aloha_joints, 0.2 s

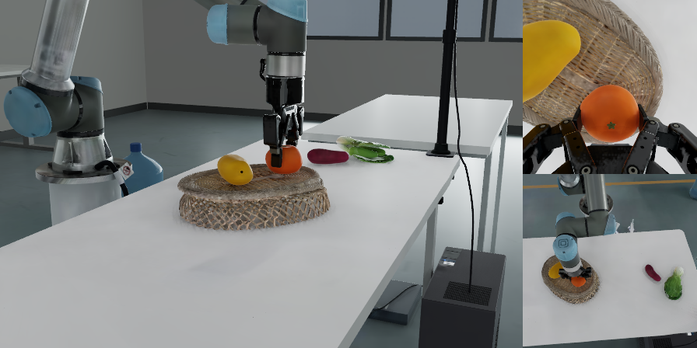R joints 120 -112 -99 -60 89 -175, 580 182 93, -1 -1 -100, -43 90 0, 70. Camera 1489 -601 363, -76 61 -24, 62 78 0
[2.100, -1.951, -1.724, -1.047, 1.561, -3.055, 0.80]

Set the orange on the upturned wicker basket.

[2.100, -1.952, -1.724, -1.047, 1.561, -3.055, 1.00]
